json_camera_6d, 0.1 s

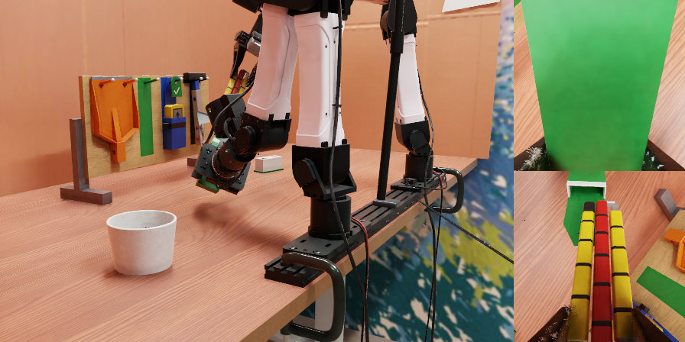R -36 -213 1174, -46 88 7, -86 -43 -28, 39. L -97 17 1084, -37 30 88, 89 38 25, 48. Camera 277, 0 -98 -19
{"right": {"position": [-0.036, -0.213, 1.174], "rotation": [0.216, 0.187, -0.958, -0.859, -0.430, -0.277], "gripper": 0.039}, "left": {"position": [-0.097, 0.017, 1.084], "rotation": [0.261, -0.875, 0.408, 0.892, 0.380, 0.245], "gripper": 0.048}}

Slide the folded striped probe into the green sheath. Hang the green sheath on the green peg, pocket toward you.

{"right": {"position": [-0.033, -0.188, 1.175], "rotation": [0.191, 0.184, -0.964, -0.884, -0.395, -0.251], "gripper": 0.028}, "left": {"position": [-0.098, 0.015, 1.084], "rotation": [0.261, -0.875, 0.408, 0.890, 0.383, 0.250], "gripper": 0.036}}
